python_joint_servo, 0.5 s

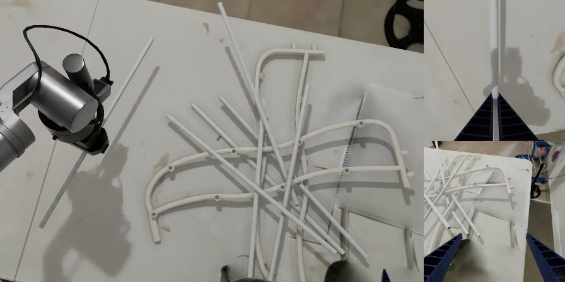R joints 50 -54 1 -132 -18 9 -68, 246 -318 152, 80 21 -56, 25 -97 -1, 103. L joints -44 65 -47 -82 72 77 80, 369 367 96, 0 2 -100, -25 -97 -2, 9. Camera 134 47 1162, 27 6 -96, 21 -98 0
right.servo_j([0.867, -0.947, 0.014, -2.305, -0.315, 0.151, -1.189])
right.gripper.move(0.103)
left.servo_j([-0.764, 1.129, -0.814, -1.430, 1.252, 1.349, 1.389])
left.gripper.move(0.009)

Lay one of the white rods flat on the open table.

left.servo_j([-0.683, 1.044, -0.721, -1.065, 1.265, 1.248, 1.497])
left.gripper.move(0.000)
